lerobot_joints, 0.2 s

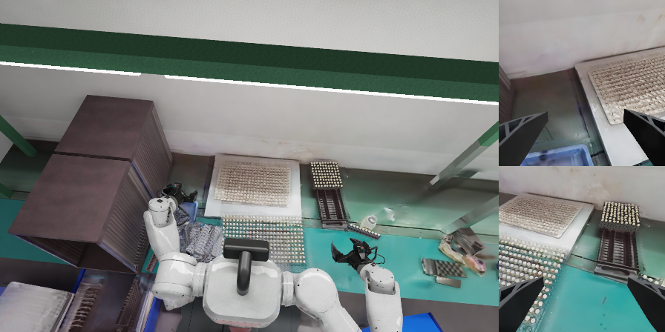R joints 4 51 -31 -121 51 8 33, 254 -414 247, 76 29 -58, 35 -94 -1, 89. L joints 93 -83 -117 -118 27 52 -63, 461 310 249, 78 -22 -59, -27 -96 0, 90. Camera -166 -7 1457, 54 2 -84, 9 -100 3
{"right_j1.pos": 4.0, "right_j2.pos": 51.1, "right_j3.pos": -31.2, "right_j4.pos": -121.4, "right_j5.pos": 50.6, "right_j6.pos": 7.9, "right_j7.pos": 32.6, "right_grip.pos": 99, "left_j1.pos": 92.9, "left_j2.pos": -83.2, "left_j3.pos": -117.4, "left_j4.pos": -118.1, "left_j5.pos": 27.1, "left_j6.pos": 51.7, "left_j7.pos": -62.7, "left_grip.pos": 100}

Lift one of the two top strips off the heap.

{"right_j1.pos": 4.1, "right_j2.pos": 50.6, "right_j3.pos": -31.2, "right_j4.pos": -121.4, "right_j5.pos": 50.6, "right_j6.pos": 7.9, "right_j7.pos": 32.7, "right_grip.pos": 99, "left_j1.pos": 92.9, "left_j2.pos": -83.2, "left_j3.pos": -117.4, "left_j4.pos": -118.1, "left_j5.pos": 27.1, "left_j6.pos": 51.7, "left_j7.pos": -62.7, "left_grip.pos": 100}
